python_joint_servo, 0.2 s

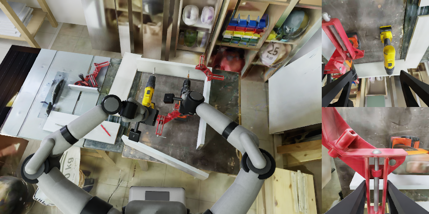R joints -97 40 -80 -94 31 51 -66, 456 -119 271, 1 8 -100, 98 -18 -1, 29. L joints -80 56 -52 -117 -22 -54 -74, 397 58 348, 35 -11 -93, 29 96 0, 68. Camera 43 -3 1172, 43 0 -90, 2 -100 2
right.servo_j([-1.687, 0.700, -1.399, -1.637, 0.547, 0.890, -1.158])
right.gripper.move(0.029)
left.servo_j([-1.405, 0.970, -0.905, -2.037, -0.382, -0.938, -1.286])
left.gripper.move(0.068)

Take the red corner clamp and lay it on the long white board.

right.servo_j([-1.681, 0.620, -1.364, -1.593, 0.571, 0.958, -1.146])
right.gripper.move(0.000)
left.servo_j([-1.405, 0.970, -0.904, -2.037, -0.382, -0.940, -1.286])
